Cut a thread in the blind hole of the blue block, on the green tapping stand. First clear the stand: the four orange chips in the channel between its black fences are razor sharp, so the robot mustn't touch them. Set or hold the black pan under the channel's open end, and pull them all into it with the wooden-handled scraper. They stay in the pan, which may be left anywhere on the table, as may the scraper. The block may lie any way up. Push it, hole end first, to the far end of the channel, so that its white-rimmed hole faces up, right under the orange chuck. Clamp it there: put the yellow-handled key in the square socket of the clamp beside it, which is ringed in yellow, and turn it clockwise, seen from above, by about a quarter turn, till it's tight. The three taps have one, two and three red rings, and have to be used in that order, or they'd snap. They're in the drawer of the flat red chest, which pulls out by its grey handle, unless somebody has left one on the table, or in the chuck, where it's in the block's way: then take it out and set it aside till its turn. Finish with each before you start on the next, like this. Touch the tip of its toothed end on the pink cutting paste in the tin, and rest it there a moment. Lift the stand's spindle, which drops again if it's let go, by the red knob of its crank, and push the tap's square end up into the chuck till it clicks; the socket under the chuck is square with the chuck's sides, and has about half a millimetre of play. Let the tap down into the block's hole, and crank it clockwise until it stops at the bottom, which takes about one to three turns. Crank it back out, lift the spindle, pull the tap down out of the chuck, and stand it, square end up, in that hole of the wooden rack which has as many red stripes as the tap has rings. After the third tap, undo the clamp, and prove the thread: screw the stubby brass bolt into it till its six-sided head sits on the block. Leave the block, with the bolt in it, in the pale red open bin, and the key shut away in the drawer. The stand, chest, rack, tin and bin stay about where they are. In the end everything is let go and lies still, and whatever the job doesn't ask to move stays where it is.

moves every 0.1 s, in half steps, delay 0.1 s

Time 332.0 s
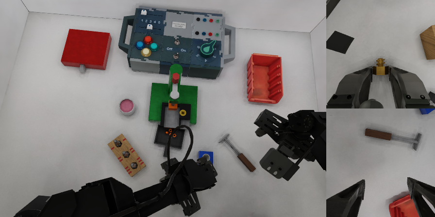C574 R581660274500600500421500561060 L509691241461590481457500590027

L523476506518510456490
L525482508518510454490
L527482508518510454490
L527484508518510454490
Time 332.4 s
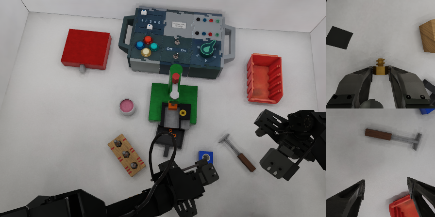C574 R581660274500600500421500561060 L511688241481598492461500592027

L529484510518512454490
L531486508518512454490
L531486508516512455490
L531486508516510455490
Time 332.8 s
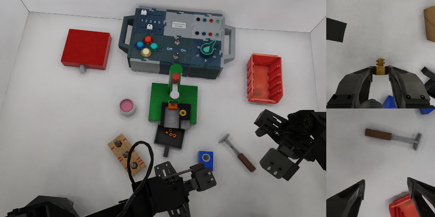C574 R581660274500600500421500561060 L515688243506600502467500594027

L533486509516510453490
L533484509516512451490
L535484509516512451490
L533484511514508453490
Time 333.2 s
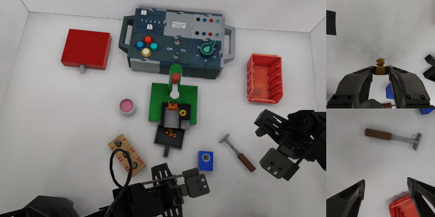C574 R581660274500600500421500561060 L519687243532594509474500597027

L531484513512506453490
L531486513512508455490
L527492514510506455490
L525494514508506455490
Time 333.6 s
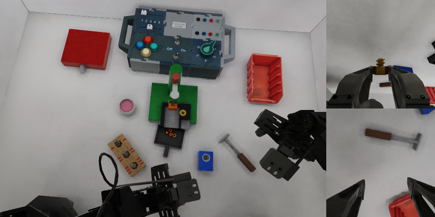C574 R581660274500600500421500561060 L524685244557581513479499598027

L527492514508504455490
L523496514508504455490
L523496512506504455490
L521496512506502453490
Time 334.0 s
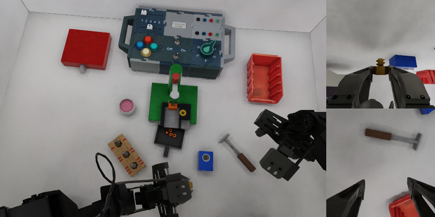C574 R581660274500600500421500561060 L529684245577562514483500598027

L515504513503500466490
L507514507502500480490
L505516508501500490490
L509514509503500490490
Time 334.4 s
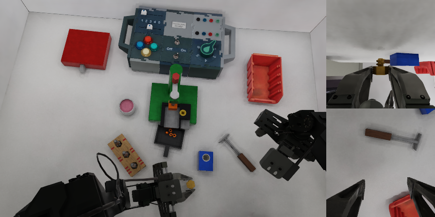C574 R581660274500600500421500561060 L530686246587548514484501599027

L511506509503500492490
L505508510
L505508510
L503512510
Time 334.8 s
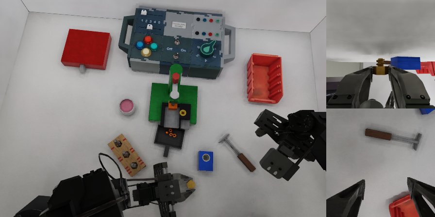C574 R581660274500600500421500561060 L531689246588546513485501599027

L503508508
L505500508
L507496507
L505498508
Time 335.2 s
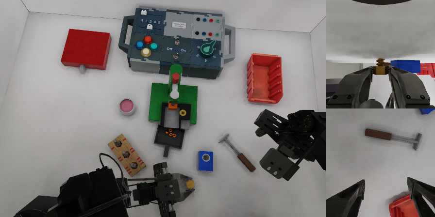C574 R581660274500600500421500561060 L531690246588546513485501599027

L505496510
L505496508
L504496506
L500500504
hold
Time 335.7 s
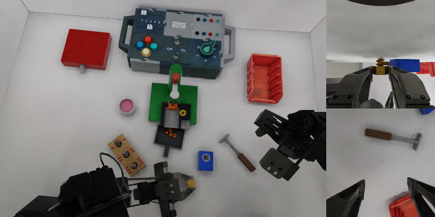C574 R581660274500600500421500561060 L531690247588545514484501599027

hold
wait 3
L498500496503500484490
L494500495505500467490
L494498498504500474490
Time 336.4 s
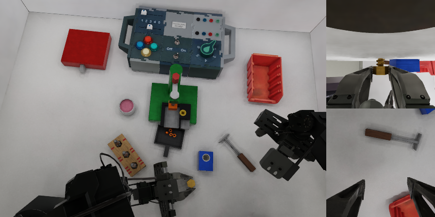C574 R581660274500600500421500561060 L531690247591540514484500599027

L496498498501500488490
hold
hold
hold
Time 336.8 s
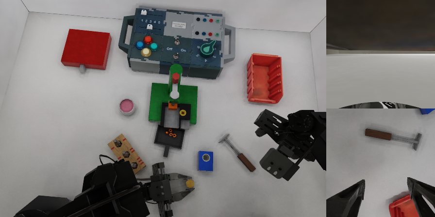C574 R581660274500600500421500561060 L531690247594532515484501599027

R500500500500500500484 L500500498500500500520
R500500500500500500484 L500500498500500500520
R500500500500500500490 L500500498500500500517
hold
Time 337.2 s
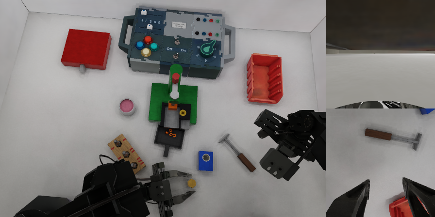C574 R581660274500600500421500561045 L531690247594531515484501599045

L486474499
L472448496
L466430497
R475512486500490500500 L469426509502494496500
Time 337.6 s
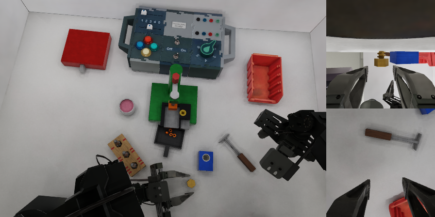C574 R581660274500600500421500561045 L529685246594531515484501599045

R452520474500478500500 L476424520503492494500
R437526463498472500500 L480428522505490494500
R437526461500470500500 L476426528505488492500
R438528459500470498500 L474426528505488490500
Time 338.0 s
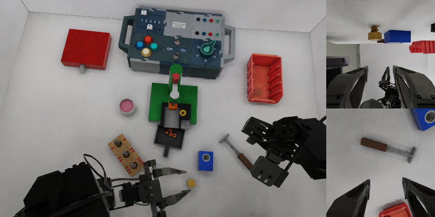C574 R573664270500600500414500551045 L525672249594527519480499598045

R438528459500470500500 L469422535507488487500
R460518471500480500500 L476448526505490492500
R460518471500480500500 L466458531502486496500
R451524466498476500500 L455460536500480500500
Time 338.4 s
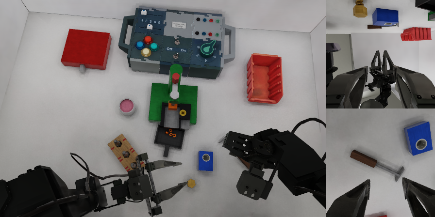C574 R563667265500600501407500537045 L521661254594521526474497596045

R438530459498470498500 L444454549500474502500
R438532457498470498500 L436464553498470502500
R440532457498472498500 L432474552496470502500
R440532459498472500500 L428480554496470502500
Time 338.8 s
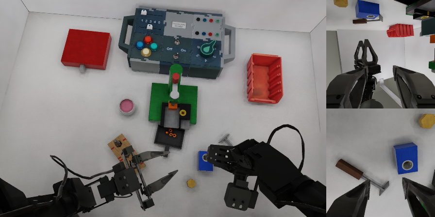C574 R553671260500600501402500521045 L513654262589521540460495592045

R463524467498480498500 L449488536496480502500
R461522467498480498500 L449490536496478502500
R455526464498478498500 L443488539498476500500
R442530459498472498500 L432484550498470500500
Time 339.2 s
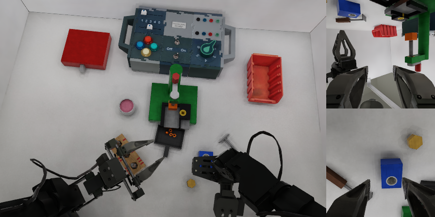C574 R544675255500600501400500507045 L504651269583522551448495585045

R461522469498480498500 L451490536498478500500
R460520473500480500500 L451490534496478500500
R450522474500478500500 L445488541498474498500
R437526469500472500500 L432486550498468498500
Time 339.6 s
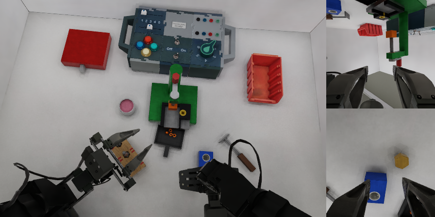C574 R536679249500600500400500493045 L495648276575521562437495577045

R456516478500480500500 L428486552498466498500
R481508492500492500500 L428486552498468496500
R496502500 L432486550498470496500
L425490544498468496500
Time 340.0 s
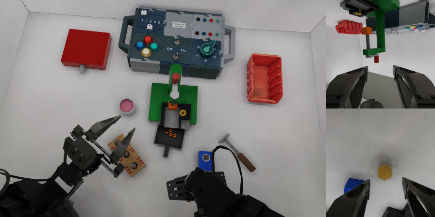C574 R529682246501600499401501483045 L483645285562519576423496564045

L423494538500466496500
L430498530500470496500
L425508520492470499500
L422518508486472501500
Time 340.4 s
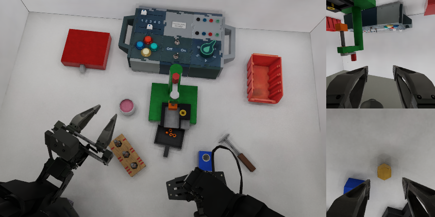C574 R529682246501600499401500483045 L471643292548518586413498549045

L422520504484474503500
L448518500488482503500
L459518495490486501500
L465520491490488501500
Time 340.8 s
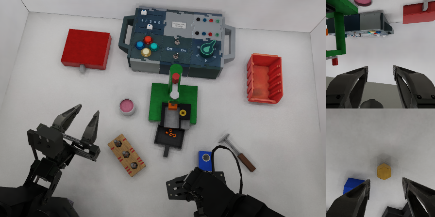C574 R529682246501600499401500483045 L460645293536524590407499537045

L463518491490486501500
L467518493492488499500
L473516494492490499500
L475516494494490500500
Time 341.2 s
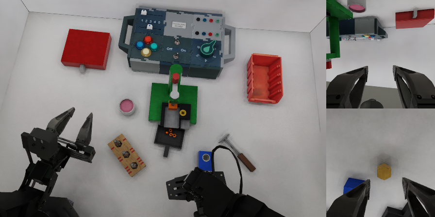C574 R529682246501600499401500483045 L454647292529528592405500530045

L479516494494492500500
L481514493494494500500
L480516496492494501500
L482514495494494500500
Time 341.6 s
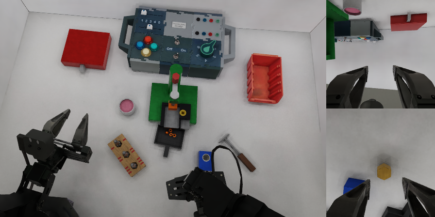C574 R529682246500600499401500483045 L452648292526529592404500527045

L490510495496496500500
L494508495
L496506496
L498506498
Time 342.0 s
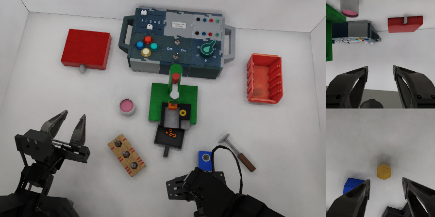C574 R529682246500600500401500483045 L450649291524530592403500526045

L498508498
L498508498
L498508498
L500504498
L498504498
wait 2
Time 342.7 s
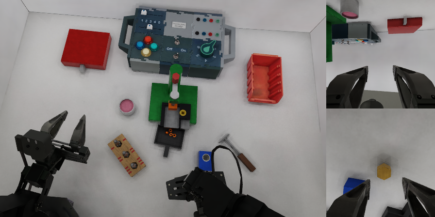C574 R529682246500600500401500483045 L450650291524531592403500525045

hold
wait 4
R502512498
R504524498
R507532493
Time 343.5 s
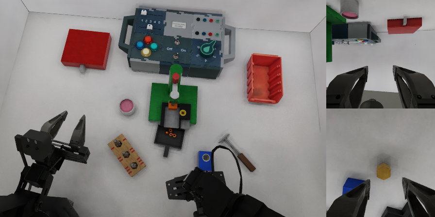C574 R529683246500600500401500483045 L450650291524531592403500525045

R509526493
R511522493
R509522493
R509522493
